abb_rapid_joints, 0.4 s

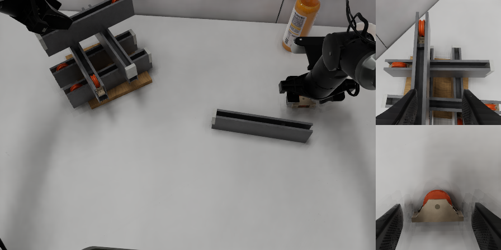R joints 9 128 -90 -3 48 4, 464 -236 28, 20 2 -98, 12 -99 0, 64. L joints 7 108 -96 -38 62 71, 472 251 219, 41 -49 -77, -77 -64 0, 42. Camera 25 -23 687, 47 5 -88, 10 -100 0
T_ROB_R: MoveAbsJ [8.8,127.8,-90.2,-2.5,47.5,4.5], vmax, fine, tool0;
T_ROB_R: g_MoveTo 63.6;
T_ROB_L: MoveAbsJ [7.4,108.1,-95.7,-37.7,62.0,70.7], vmax, fine, tool0;
T_ROB_L: g_MoveTo 41.6;

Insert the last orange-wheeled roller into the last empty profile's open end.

T_ROB_R: MoveAbsJ [8.8,128.5,-89.5,-2.6,47.2,4.5], vmax, fine, tool0;
T_ROB_R: g_MoveTo 64.6;
T_ROB_L: MoveAbsJ [8.5,104.2,-88.6,-38.5,60.7,73.5], vmax, fine, tool0;
T_ROB_L: g_MoveTo 41.8;
